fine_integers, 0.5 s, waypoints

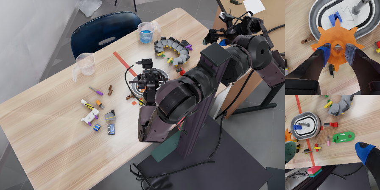R 207 -256 253, 55 24 -80, -22 -88 -42, 93. L 276 43 125, 41 -24 -88, -51 -86 0, 22. Camera -261 462 1105, 43 -31 -85, -59 -81 0
20686,-25608,25276,-26427,4756,-7411,9280,27593,4309,12524,28204,-7741,7135,2190

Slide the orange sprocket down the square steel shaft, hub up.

20698,-25590,25273,-26419,4735,-7405,9280,31819,-3174,14540,26493,-10945,6933,0
